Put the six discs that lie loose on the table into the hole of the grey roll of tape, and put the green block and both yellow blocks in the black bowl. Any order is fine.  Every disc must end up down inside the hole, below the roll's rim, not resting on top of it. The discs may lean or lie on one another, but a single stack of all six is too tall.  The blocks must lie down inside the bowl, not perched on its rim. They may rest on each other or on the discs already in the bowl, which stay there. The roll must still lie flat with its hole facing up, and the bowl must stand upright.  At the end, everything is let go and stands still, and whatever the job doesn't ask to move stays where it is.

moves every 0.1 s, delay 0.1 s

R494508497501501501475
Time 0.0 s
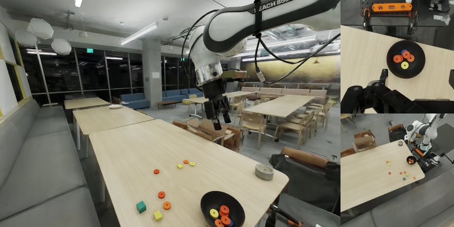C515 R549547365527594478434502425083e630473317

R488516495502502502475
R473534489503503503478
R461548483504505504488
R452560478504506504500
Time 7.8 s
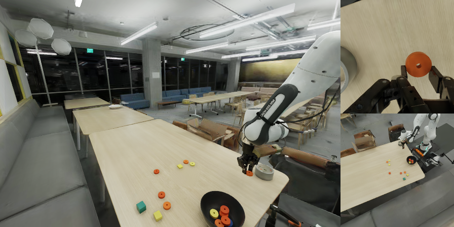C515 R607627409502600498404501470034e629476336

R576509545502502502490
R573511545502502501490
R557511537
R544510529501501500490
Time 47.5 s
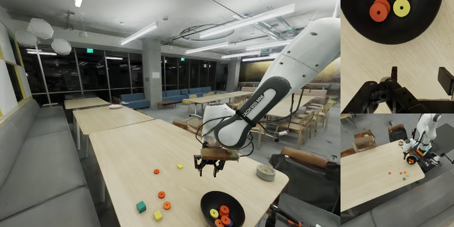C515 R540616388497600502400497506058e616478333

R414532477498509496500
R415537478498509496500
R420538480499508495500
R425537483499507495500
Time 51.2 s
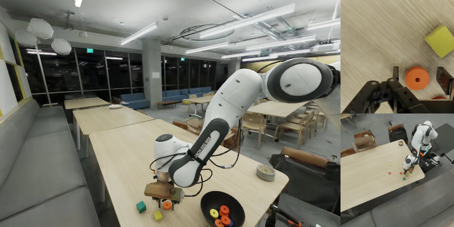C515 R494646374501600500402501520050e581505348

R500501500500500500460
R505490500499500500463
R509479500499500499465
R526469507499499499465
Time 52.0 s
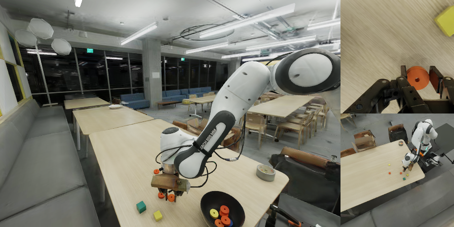C515 R503639381501600502402500519034e588499347

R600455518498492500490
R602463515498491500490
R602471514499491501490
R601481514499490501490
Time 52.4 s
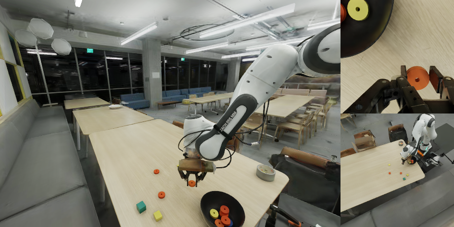C515 R529629391501600501401501513034e603487345

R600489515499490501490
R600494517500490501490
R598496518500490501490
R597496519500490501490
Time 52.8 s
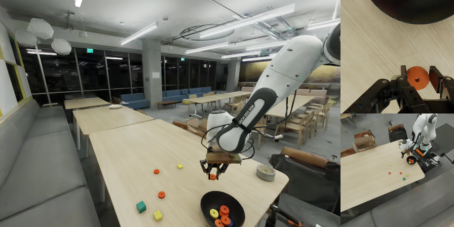C515 R557628399501600500400501504034e615480341

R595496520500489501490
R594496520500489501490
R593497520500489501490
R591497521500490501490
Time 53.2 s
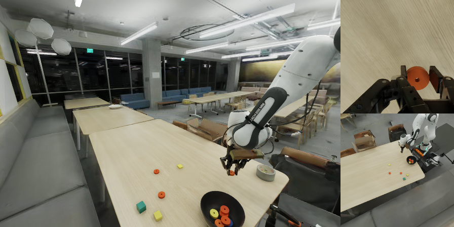C515 R586629408502600500400502495034e623478340

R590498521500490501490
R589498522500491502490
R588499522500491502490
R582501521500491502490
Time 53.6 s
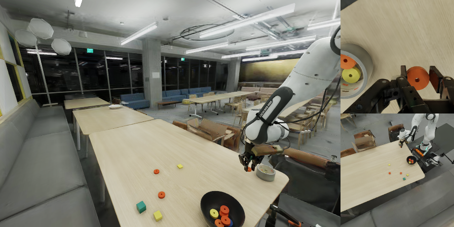C515 R614630417502600500401502487034e630478342

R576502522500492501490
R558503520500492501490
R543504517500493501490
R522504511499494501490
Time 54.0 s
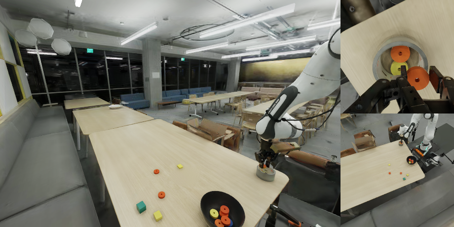C515 R638629422502600501402502481034e635478344

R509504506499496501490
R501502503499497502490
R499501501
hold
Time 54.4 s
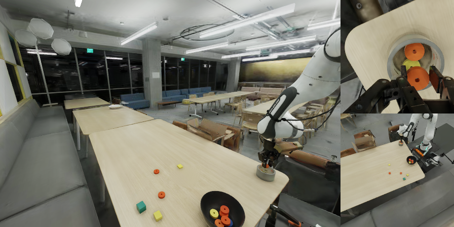C515 R642630424502600501402502478034e636479346

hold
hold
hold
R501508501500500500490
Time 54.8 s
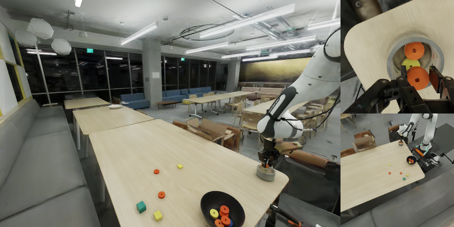C515 R642630425500600501403501477034e636480347

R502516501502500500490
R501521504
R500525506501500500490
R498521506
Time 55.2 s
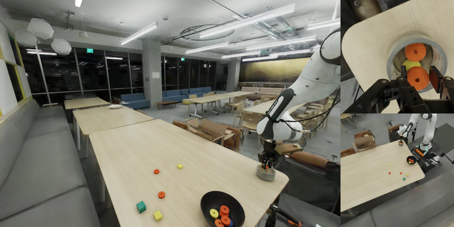C515 R642634425500600501403500477034e636481350

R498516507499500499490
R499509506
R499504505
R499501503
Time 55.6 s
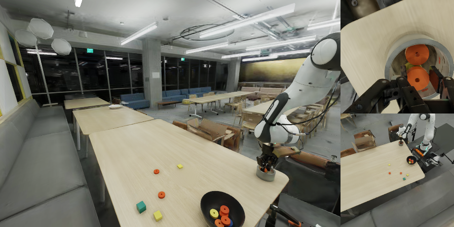C515 R641639426500600500403500476034e635483355

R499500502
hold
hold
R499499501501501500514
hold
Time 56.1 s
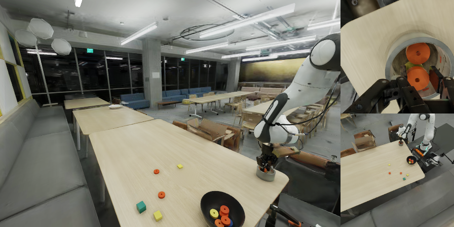C515 R641639426500600500403500476034e635484355

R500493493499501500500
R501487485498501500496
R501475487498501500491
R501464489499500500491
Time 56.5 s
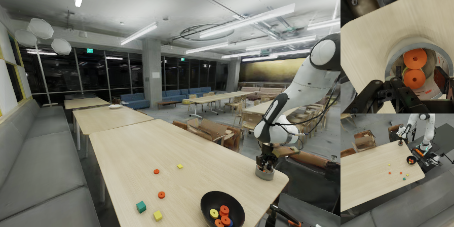C515 R641639426500600500403500477043e635483354

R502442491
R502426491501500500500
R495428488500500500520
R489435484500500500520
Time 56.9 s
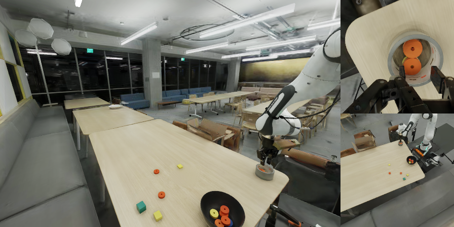C515 R641626428500600501403500476040e636479345

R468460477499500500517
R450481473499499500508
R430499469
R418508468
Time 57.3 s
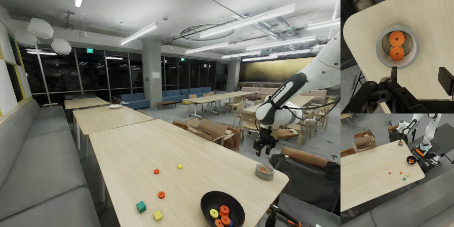C515 R631614426499600502403500476059e636475333

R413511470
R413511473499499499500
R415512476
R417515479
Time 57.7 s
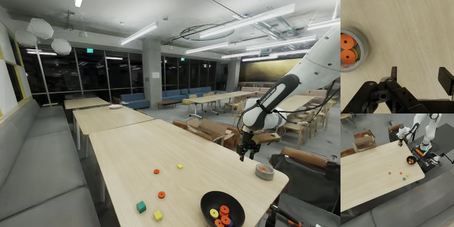C515 R603616418500600500403500474059e631475332

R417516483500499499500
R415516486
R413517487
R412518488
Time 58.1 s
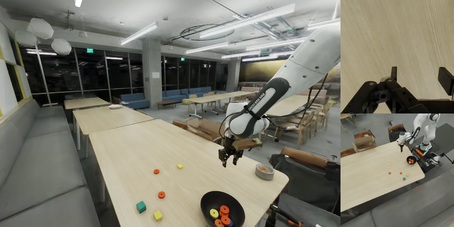C515 R576619410500600501404500472059e624477336

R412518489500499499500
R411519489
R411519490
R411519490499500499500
